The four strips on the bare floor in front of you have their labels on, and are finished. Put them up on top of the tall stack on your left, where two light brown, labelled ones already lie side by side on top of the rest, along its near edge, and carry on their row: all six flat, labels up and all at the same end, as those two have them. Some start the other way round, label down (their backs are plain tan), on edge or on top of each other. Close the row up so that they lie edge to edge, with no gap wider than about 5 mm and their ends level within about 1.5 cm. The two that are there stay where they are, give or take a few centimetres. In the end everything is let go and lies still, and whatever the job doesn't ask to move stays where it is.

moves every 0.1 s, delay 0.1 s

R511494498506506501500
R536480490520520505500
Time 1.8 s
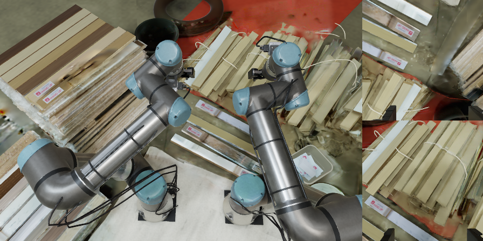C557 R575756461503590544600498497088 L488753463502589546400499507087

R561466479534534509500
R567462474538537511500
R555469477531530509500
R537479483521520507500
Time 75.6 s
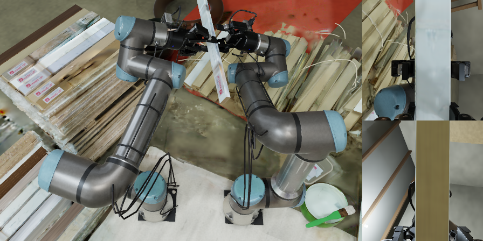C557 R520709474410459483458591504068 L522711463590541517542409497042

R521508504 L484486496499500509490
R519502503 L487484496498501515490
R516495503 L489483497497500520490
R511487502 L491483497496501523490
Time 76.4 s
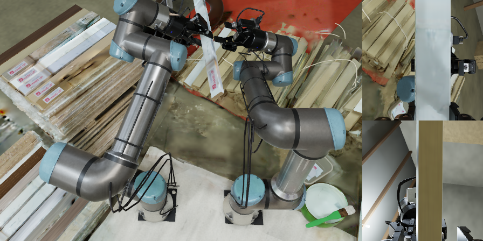C557 R527707476410459483458591503068 L517705462576564514564423501042

R500474499 L495483497496500526490
R500476499 L495484498496500524490
R500478499 L495486498497500522490
R500484499 L496490498497500515490
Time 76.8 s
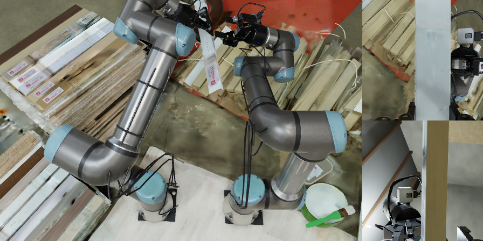C557 R527702476410459483458591503068 L517701462560579511579439504042

R500489499 L497493499498500510490
R500494500 L498496499499500505490
R500496500 L499498499
hold
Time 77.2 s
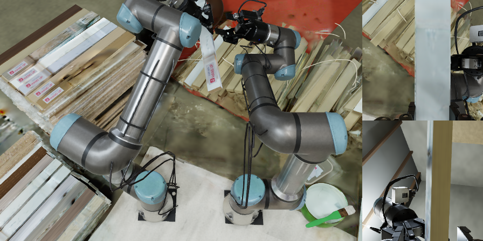C557 R527699476410459483458591503068 L516699461552585510585447505042

hold
hold
hold
hold
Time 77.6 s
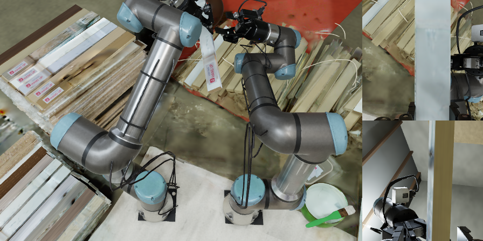C557 R527698475410459483458591504068 L516699461551585510585448505042

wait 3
L499500502
L496500508502501501490
L490501517504502503490
L482502528506503505490
L473504540509504507490
L463506550511505509490
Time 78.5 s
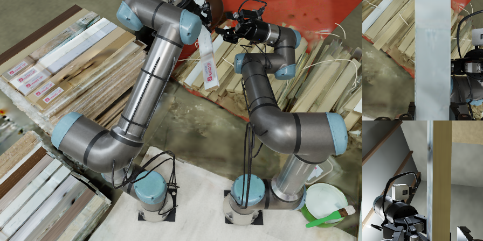C557 R527698475410459483458591504068 L514699465550586511586449502042

L452508560512506511490
L440510568513507513490
L428511573514508515490
L415513577514510518490
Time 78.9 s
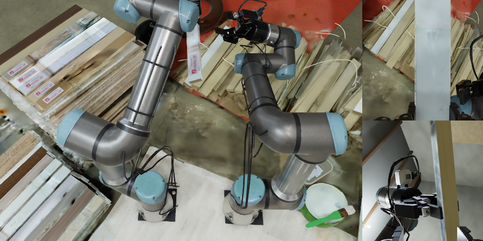C557 R527698475410459483458591504068 L503701478543588518590457493042

L402516578514511520490
L390518577513512522490
L411515558509509517490
L403516554507510518490
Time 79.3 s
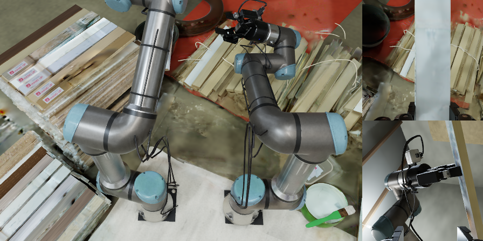C557 R527698476410459483458591503068 L482704497531592525594473481042

L393518550506511519490
L375521549505513521490
L398518537503510517490
L387520533502511518490
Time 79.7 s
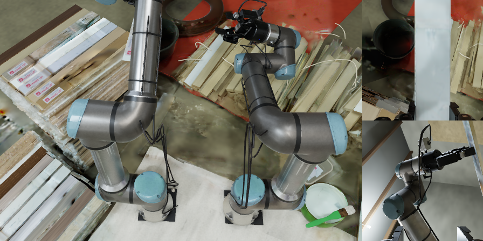C557 R527698476410459483458591503068 L457708509519594528595489471042

L379522527500512519490
L364525522498513521490
L390520515498510517490
L384522508496511517490
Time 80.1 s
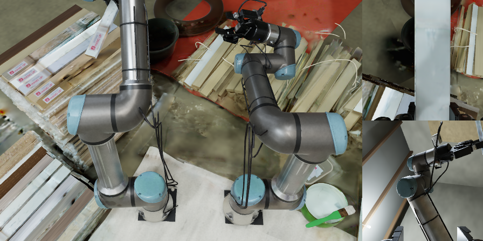C557 R527698476410459483458591503068 L429713516507596528592504462042

L382523501495511516490
L373526494494512516490
L399521493494510513490
L399521488494510512490
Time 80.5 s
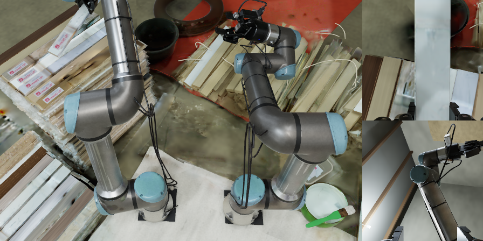C557 R527698476410459483458591503068 L401718517496597524587515454042

L402521484493510511490
L401521480492510511490
L405521477492509510490
L415519476492508509490
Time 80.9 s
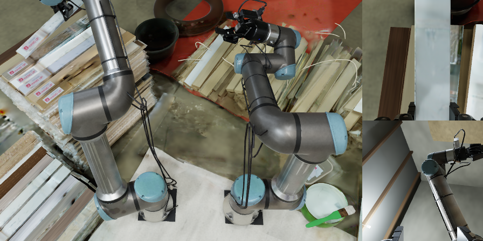C557 R527698476410459483458591503068 L377723514489597520581520445042

L430516478493507507490
L449512483495505505490
L467508489497503503490
L481505493498502502490
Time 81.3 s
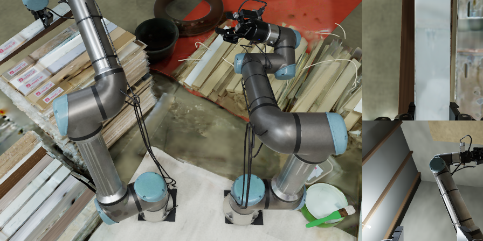C557 R527698476410459483458591503068 L360727509484598515576522439042

L490503497
L494502498
L497501500
L498501500
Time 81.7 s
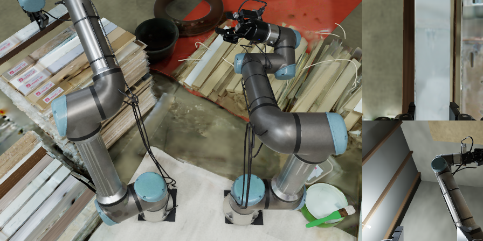C557 R527698476410459483458591503068 L356728508483598514575522438042

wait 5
L499504500499500499490
L499507499
L498513499498500497490
L497517498497500496490
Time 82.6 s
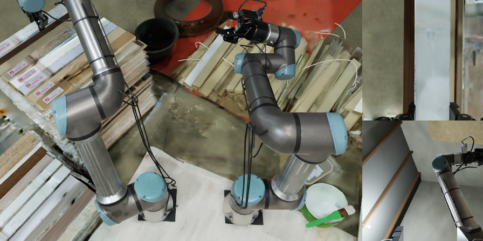C557 R527698476410459483458591504068 L356729508483598514575522438042

L497521498497500495490
L497523498496500495490
L498523499496500495490
L498522499496500495490
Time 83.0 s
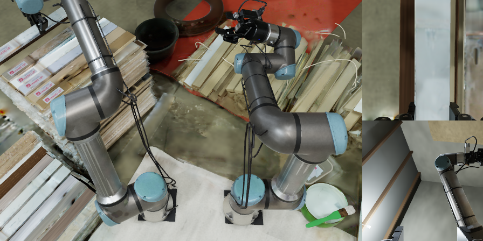C557 R527698476410459483458591504068 L355733507486598511576518438042

L499521499496500495490
L500520499496500495490
L504516497496500495490
L507512494496500495490
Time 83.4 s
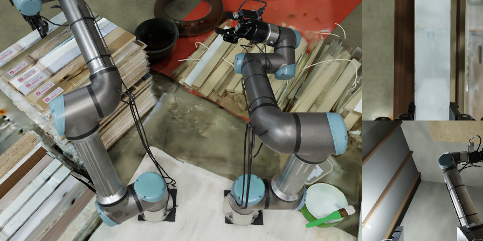C557 R527698476410459483458591504068 L354738507490599508577513437042

L511508492496500495490
L512505490496500495490
L511503491497500496490
L511502491497500496490
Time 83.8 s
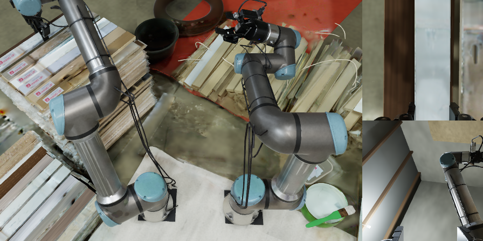C557 R527698476410459483458591504068 L357741505495600504577507437042

L511501491497500496490
L509500493497500497490
L507499495498500498514
L504499497499500498507
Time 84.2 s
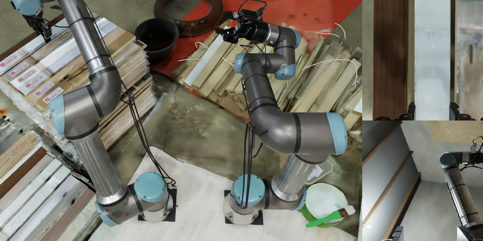C557 R527698476410459483458591504068 L358741504497600502577504437042

L503500499499500499507
L502501500500500499507
L502498500500500499507
L501496500
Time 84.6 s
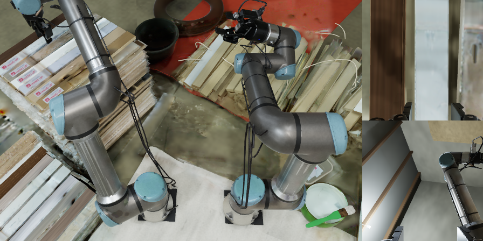C557 R527698476410459483458591504068 L359741503498600502577503437050

L501492500501500501500
L500489500
L500486500503500504500
L500484500504500505500
